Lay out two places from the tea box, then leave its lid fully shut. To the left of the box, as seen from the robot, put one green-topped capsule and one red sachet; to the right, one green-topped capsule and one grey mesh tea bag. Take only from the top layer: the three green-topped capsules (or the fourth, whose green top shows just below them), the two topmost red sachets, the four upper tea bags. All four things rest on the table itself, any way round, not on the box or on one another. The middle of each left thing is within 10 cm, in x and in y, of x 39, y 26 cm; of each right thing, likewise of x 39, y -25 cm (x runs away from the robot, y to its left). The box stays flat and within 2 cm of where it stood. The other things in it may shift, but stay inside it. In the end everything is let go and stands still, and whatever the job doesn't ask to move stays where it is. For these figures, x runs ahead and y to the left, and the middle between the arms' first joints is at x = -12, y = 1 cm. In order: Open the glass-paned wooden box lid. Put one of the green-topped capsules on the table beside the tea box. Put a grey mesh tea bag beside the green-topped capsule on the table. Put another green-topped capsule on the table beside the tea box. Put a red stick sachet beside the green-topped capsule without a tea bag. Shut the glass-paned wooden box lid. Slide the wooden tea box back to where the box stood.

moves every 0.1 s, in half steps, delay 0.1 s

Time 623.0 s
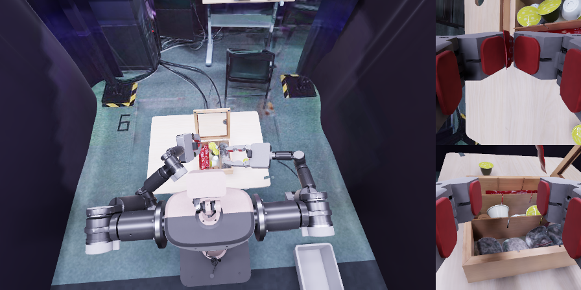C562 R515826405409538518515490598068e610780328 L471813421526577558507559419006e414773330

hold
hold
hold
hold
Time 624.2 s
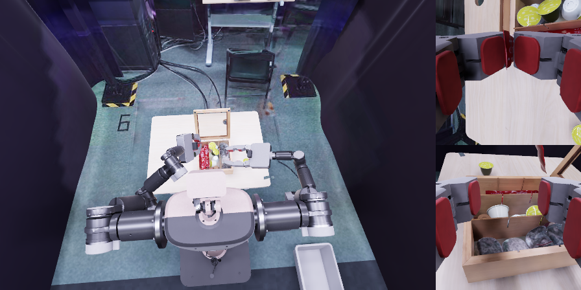C562 R515826405409538518515490598070e610780328 L471813421526577558507559419006e414773330

hold
hold
hold
R503494522498506502500 L454498501499492486500
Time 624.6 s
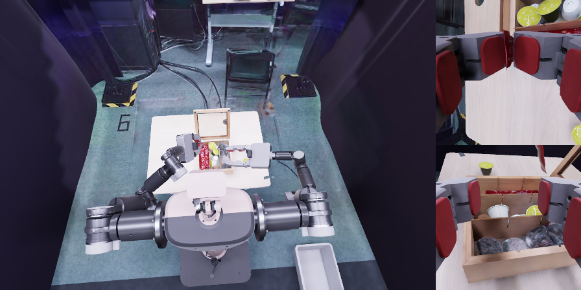C562 R515826405409538518515490598069e610780328 L471813421526577558507559419006e413774329

R505490546494512504500 L406496502498484470500
R505488552494514504500 L387506505496480464500
R505486552494516504500 L389510505495480460500
R505486550494514504500 L395522509495478456500e420536435
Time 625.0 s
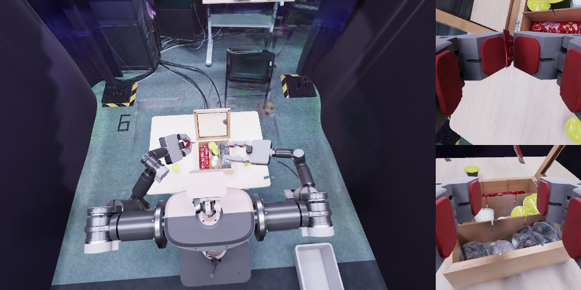C562 R516824414410536525524494597068e609780330 L454813422536572560527553420006e401781321

R507486551494514504500 L393530517495474452500e423532425
R507486553494516506500 L395544517493474451500
R505488550494514506500 L399548515493474449500
R505486550494514504500 L407558506493474453500
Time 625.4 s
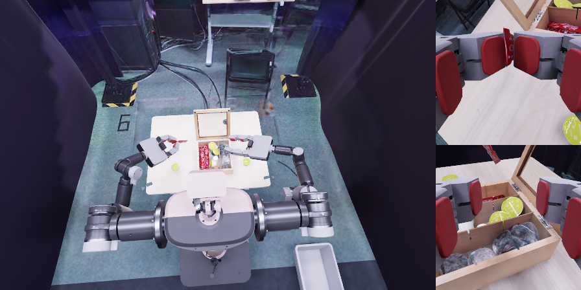C562 R518821427413535534536501593070e607778333 L432820426551555566561531427006e386787305

R505486550494514504500 L418562497493476459500
R505486550494514504500 L435568482494480464500
R505486552494516506500 L442572474496482468500
R505486552494516506500 L452574471496486474500
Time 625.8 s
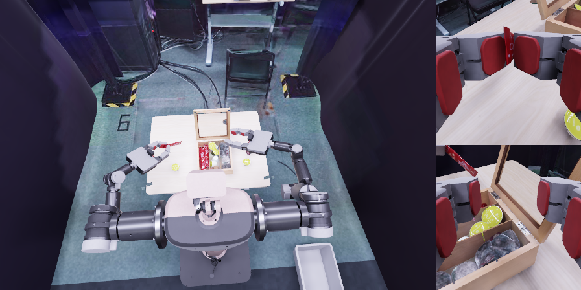C562 R519818437415534541546506589070e606777336 L419831424555544571575512435006e380788294

R505488550492514503500 L458570473495488478500
R505486550494514504500 L471558480497492486500
R505486552494514504500 L483548485498496496500
R505486550494514504500 L491542487
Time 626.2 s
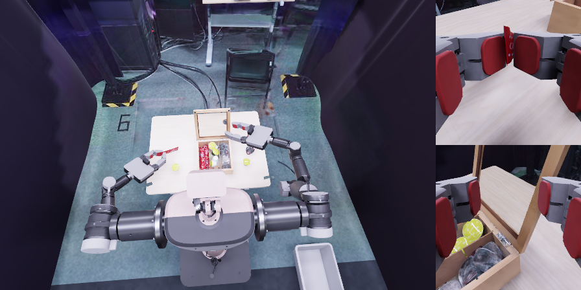C562 R520815448420534549555512583070e603775339 L413845419555539574580500440006e377787290

R505486550494514506500e479490515 L491540489
R505486550494516506505e477488517 L491538491
R503484552494516504500 L491536491
R505486550494514504500 L493534491
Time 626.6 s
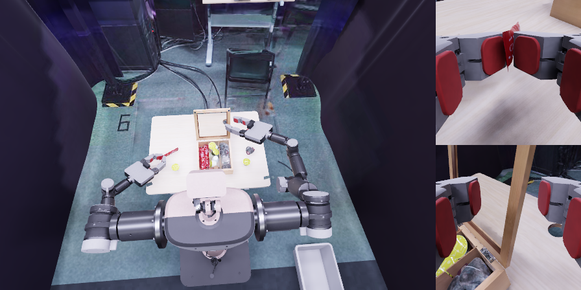C562 R521813459425534556564518575069e600773342 L411854417555539574580500440006e376787292

R505484552494514506500 L493534491
R502492530496508502500 L496518496
R498496506 L498504500
hold
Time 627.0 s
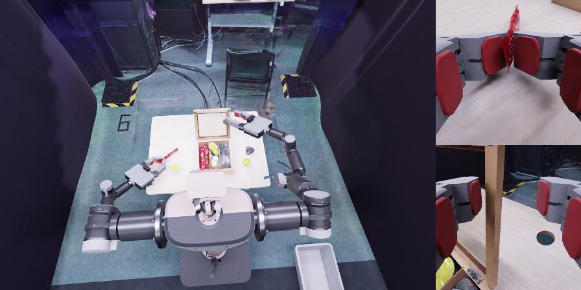C562 R522810468429534561569522569070e598770346 L410860415555539574580500440006e376786295

hold
hold
hold
hold
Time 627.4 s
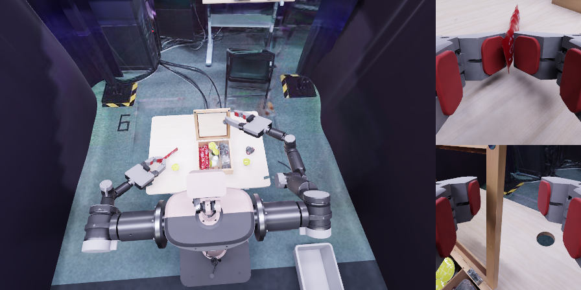C562 R522809468429534561569522569071e598770346 L410859415555539574580500440006e376786295

hold
hold
hold
hold
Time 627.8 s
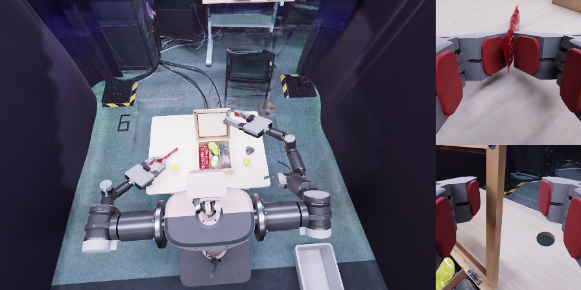C562 R522809468429534561569522569071e598770346 L410859415555539574580500440006e376786295

hold
hold
hold
hold
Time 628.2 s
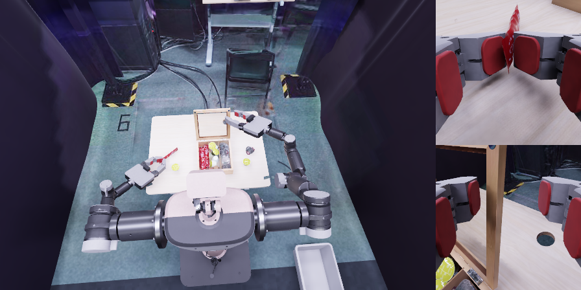C562 R522809468429534561569522569070e598770346 L410859415555539574580500440006e376786295

hold
hold
hold
hold
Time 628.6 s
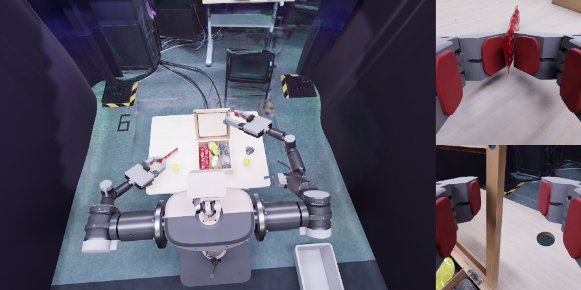C562 R522809468429534561569522569069e598770346 L410859415555539574580500440006e376786295

hold
hold
hold
hold
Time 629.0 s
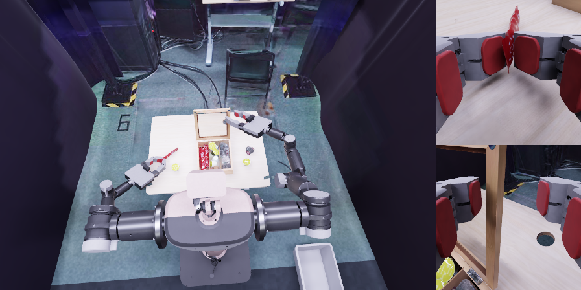C562 R522809468429534561569522569070e598770346 L410859415555539574580500440006e376786295

hold
hold
hold
hold
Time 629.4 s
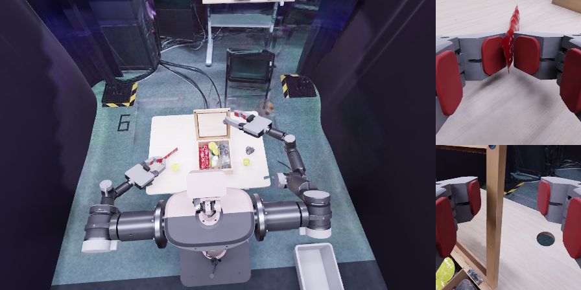C562 R522809468429534561569522569071e598770346 L410859415555539574580500440006e376786295

hold
hold
hold
hold
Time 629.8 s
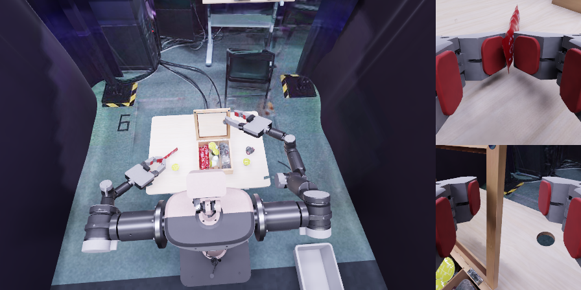C562 R522809468429534561569522569071e598770346 L410859415555539574580500440006e376786295

hold
hold
hold
hold
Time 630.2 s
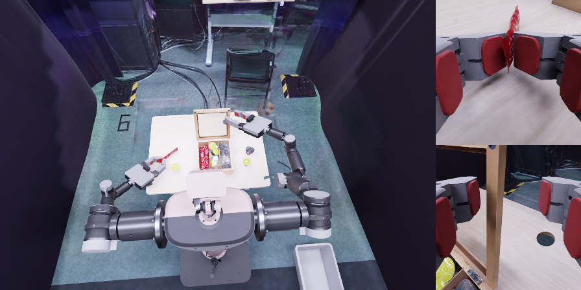C562 R522809468429534561569522569070e598770346 L410859415555539574580500440006e376786295

hold
hold
hold
hold
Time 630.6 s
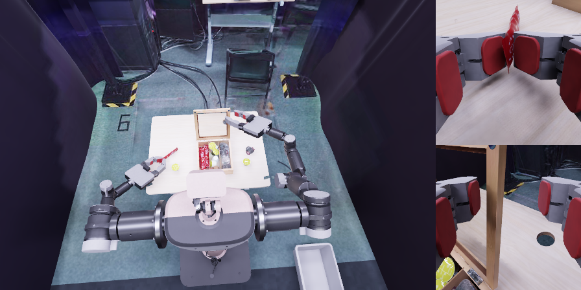C562 R522809468429534561569522569070e598770346 L410859415555539574580500440006e376786295

hold
hold
hold
hold
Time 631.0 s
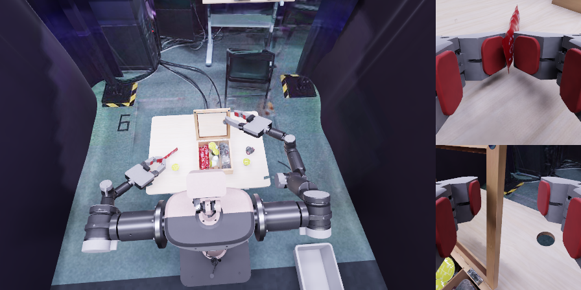C562 R522809468429534561569522569069e598770346 L410859415555539574580500440006e376786295

hold
hold
hold
hold
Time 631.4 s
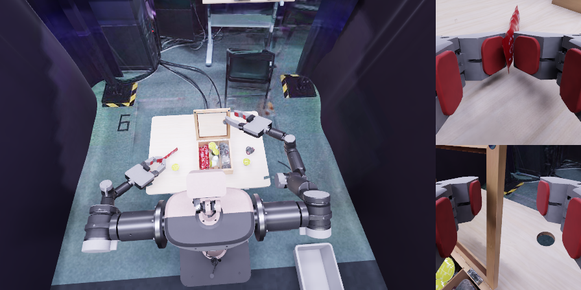C562 R522809468429534561569522569070e598770346 L410859415555539574580500440006e376786295

hold
hold
hold
hold
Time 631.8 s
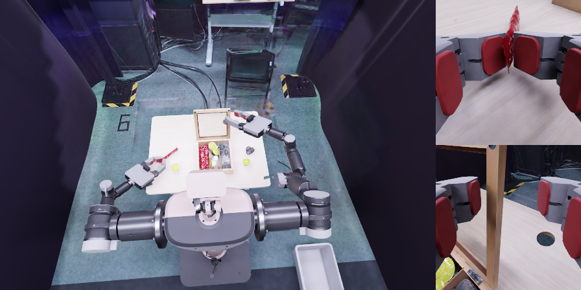C562 R522809468429534561569522569071e598770346 L410859415555539574580500440006e376786295

hold
hold
hold
hold
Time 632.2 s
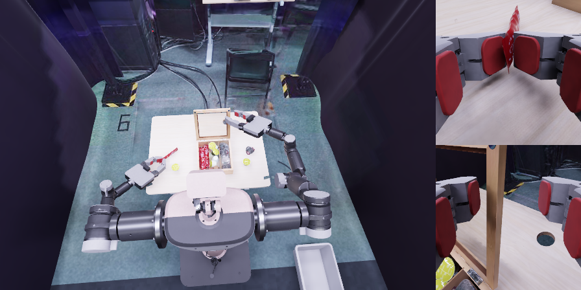C562 R522809468429534561569522569071e598770346 L410859415555539574580500440006e376786295

hold
hold
hold
hold
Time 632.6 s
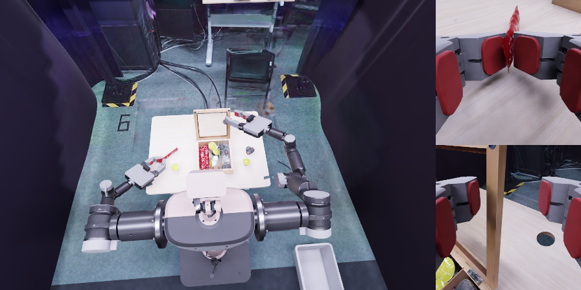C562 R522809468429534561569522569070e598770346 L410859415555539574580500440006e376786295

hold
hold
hold
hold
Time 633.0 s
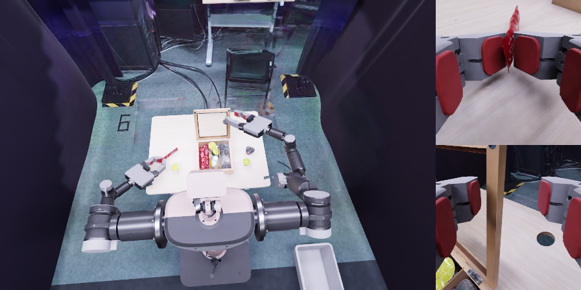C562 R522809468429534561569522569069e598770346 L410859415555539574580500440006e376786295

hold
hold
hold
hold
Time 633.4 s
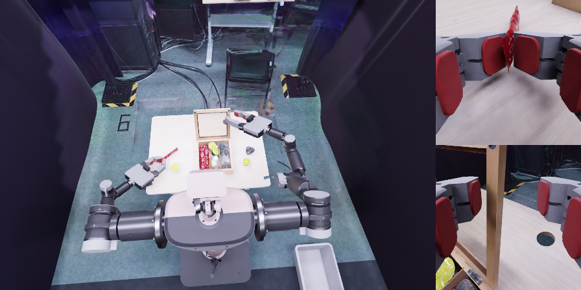C562 R522809468429534561569522569069e598770346 L410859415555539574580500440006e376786295

hold
hold
hold
hold
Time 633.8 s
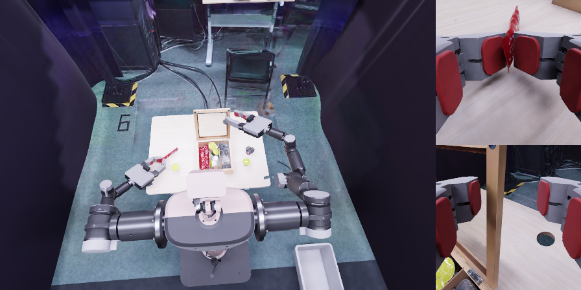C562 R522809468429534561569522569071e598770346 L410859415555539574580500440006e376786295

hold
hold
hold
hold
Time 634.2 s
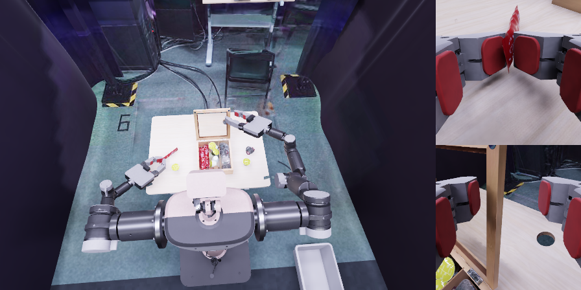C562 R522809468429534561569522569071e598770346 L410859415555539574580500440006e376786295

hold
hold
hold
hold
